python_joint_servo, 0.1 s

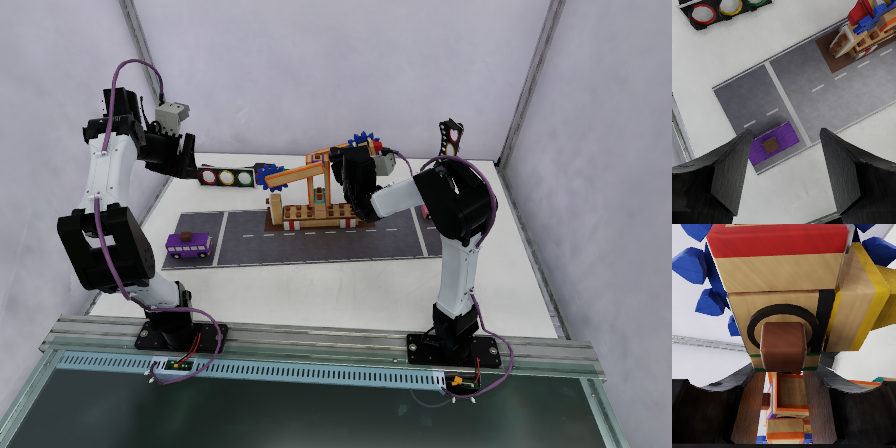R joints 40 99 54 44 34 76, 435 -28 226, 99 10 -2, 1 -26 -97, 31. L joints 18 66 75 -55 29 27, 293 329 266, 73 -28 -63, -35 -93 0, 61. Camera -459 -83 819, 72 5 -69, 6 -100 -1
right.servo_j([0.696, 1.736, 0.942, 0.774, 0.598, 1.320])
right.gripper.move(0.031)
left.servo_j([0.312, 1.154, 1.307, -0.953, 0.507, 0.468])
left.gripper.move(0.061)

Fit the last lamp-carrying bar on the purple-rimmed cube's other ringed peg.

right.servo_j([0.693, 1.748, 0.945, 0.793, 0.585, 1.316])
right.gripper.move(0.000)
left.servo_j([0.346, 1.131, 1.234, -0.882, 0.486, 0.439])
left.gripper.move(0.060)
